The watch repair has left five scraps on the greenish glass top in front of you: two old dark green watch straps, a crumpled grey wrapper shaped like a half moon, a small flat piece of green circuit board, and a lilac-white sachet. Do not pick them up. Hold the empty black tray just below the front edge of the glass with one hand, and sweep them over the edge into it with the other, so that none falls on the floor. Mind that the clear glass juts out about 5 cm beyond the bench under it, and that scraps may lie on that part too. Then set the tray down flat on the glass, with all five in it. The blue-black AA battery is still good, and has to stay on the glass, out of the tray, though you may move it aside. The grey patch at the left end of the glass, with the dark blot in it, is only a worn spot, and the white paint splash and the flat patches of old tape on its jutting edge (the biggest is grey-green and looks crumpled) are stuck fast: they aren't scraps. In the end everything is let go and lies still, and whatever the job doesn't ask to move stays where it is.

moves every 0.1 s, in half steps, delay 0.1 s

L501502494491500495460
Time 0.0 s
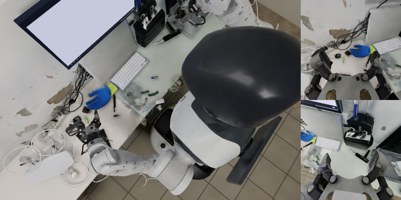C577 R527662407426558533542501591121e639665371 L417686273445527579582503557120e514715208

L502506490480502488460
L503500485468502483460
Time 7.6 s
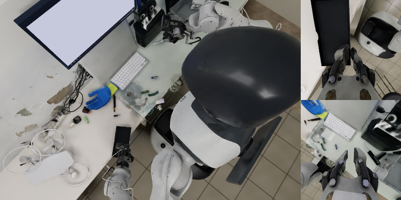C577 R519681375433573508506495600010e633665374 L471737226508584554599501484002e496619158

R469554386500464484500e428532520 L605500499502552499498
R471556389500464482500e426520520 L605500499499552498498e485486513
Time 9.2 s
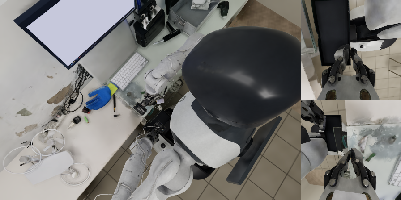C577 R499729293486594469426510566000e563680366 L514755254539584538569501428002e472654169

R494544464502494496500
R495522481e480488491
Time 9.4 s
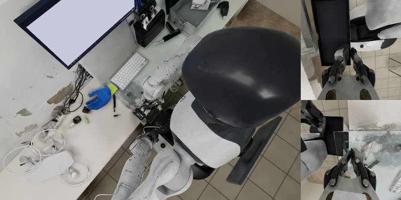C577 R498735288488594470424511564000e559680364 L514755254539584538570501428002e472654169

R499510493e487482500
R498500504
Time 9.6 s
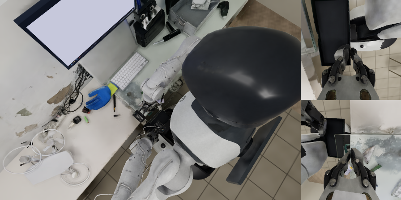C577 R498737286489594469424512563000e558679363 L514755254539584538569501428002e472654169

hold
hold
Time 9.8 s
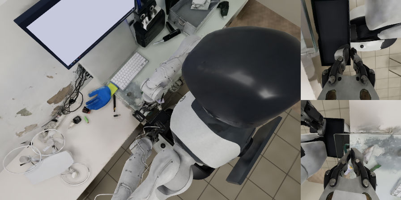C577 R497737287489594469423511563000e558678363 L514755254539584538569501428002e472654169

hold
R504528502
R507556505499500496500
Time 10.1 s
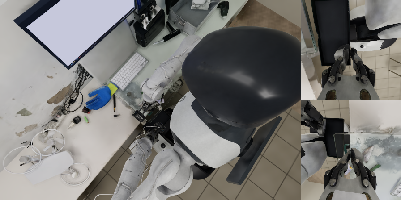C577 R497737287488594469423511563000e558679363 L514755254539584538569501428002e472654169

R509544505
R504516505e500494503
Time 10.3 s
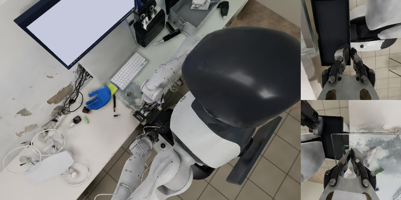C577 R498742287490595469424513563000e558680363 L514755254539584538569501428002e472654169

Re497488505
hold
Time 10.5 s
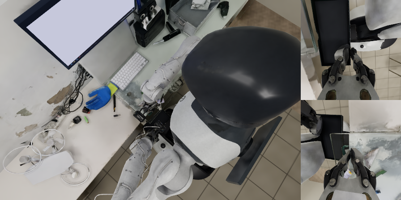C577 R498743287491594469424513563000e558680363 L514755254539584538569501428002e472654169

hold
R500504500
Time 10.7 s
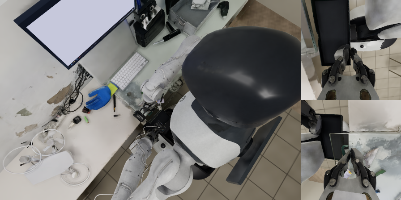C577 R498743287491595469424513563000e558679363 L514755254539584538569501428002e472654169

R500508500
R500510500
R500512500e494484505
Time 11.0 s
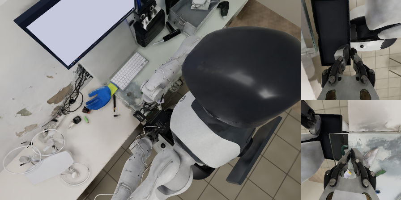C577 R498744287490595469424513563000e558679363 L514755254539584538569501428002e472654169

R502510499e492480506
R500500500500500500500
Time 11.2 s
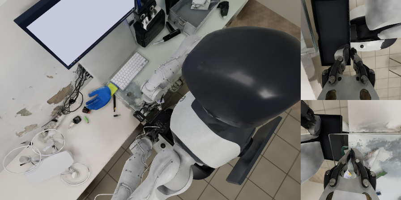C577 R498745287490594468424514563000e558678363 L514755254539584538569501428002e472654169

hold
hold
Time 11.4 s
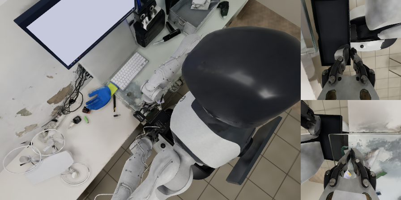C577 R498745287490594468424514563000e557677363 L514755254539584538569501428002e472654169

hold
R503502500 L498500501
R506504501502498499500 L495500504
R515504493499498496500 L491502508
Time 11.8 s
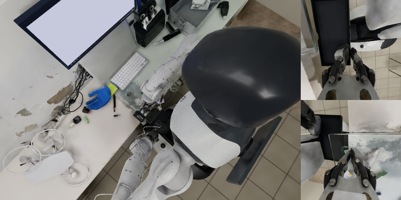C577 R498745287490594468424514563000e557677364 L514755254539584538569501428002e471655169

R521502485498498491500 L488502510
R529502479497498490500e493492498 L489500509
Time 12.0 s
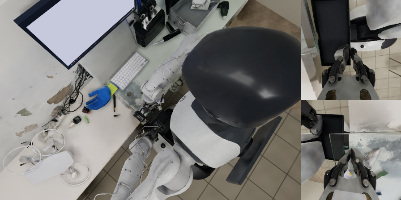C577 R499745286492594468424515563000e557677363 L513755255539584538569501428002e471655170

R529502476495500491500e493490498 L491500508
R535504474491502486500 L495500504
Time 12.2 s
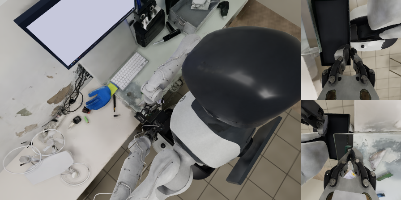C577 R502745284495594466425519563000e557676363 L512755256539584538569501428002e471655170

R540504467489506480500
R540504464488504476500
